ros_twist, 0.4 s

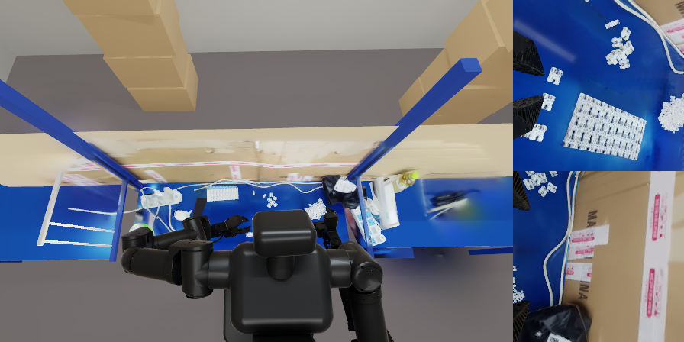R 263 -221 183, 80 13 -59, 15 -99 -1, 95. L 212 106 40, 24 -63 -74, -93 -36 0, 25. Camera 15 55 1390, 34 0 -94, -2 -100 -1

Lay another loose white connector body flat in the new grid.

right_twist: {linear: {x: 0.000, y: 0.000, z: 0.000}, angular: {x: 0.00, y: 0.00, z: 0.00}}
right_gripper: {position: 0.095}
left_twist: {linear: {x: 0.157, y: -0.152, z: 0.006}, angular: {x: 0.52, y: 0.37, z: 1.15}}
left_gripper: {position: 0.024}
